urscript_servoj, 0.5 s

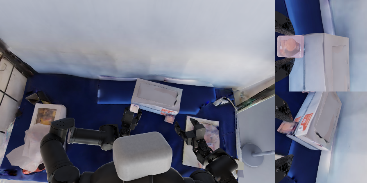R joints 51 -48 -14 -145 -48 27 -17, 347 -251 150, 79 22 -57, 26 -97 -1, 78. L joints 129 143 71 -105 71 -17 64, 434 36 50, 83 -19 -52, -22 -97 0, 52. Camera 66 7 1240, 38 1 -93, 5 -100 1
servoj([0.8850, -0.8384, -0.2446, -2.5292, -0.8366, 0.4691, -0.2921]) # right
rq_move(40) # right
servoj([2.2458, 2.4893, 1.2309, -1.8406, 1.2309, -0.2973, 1.1140]) # left
rq_move(112) # left

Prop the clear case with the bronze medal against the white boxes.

servoj([2.2522, 2.4981, 1.2345, -1.8328, 1.2310, -0.3008, 1.1220]) # left
rq_move(81) # left
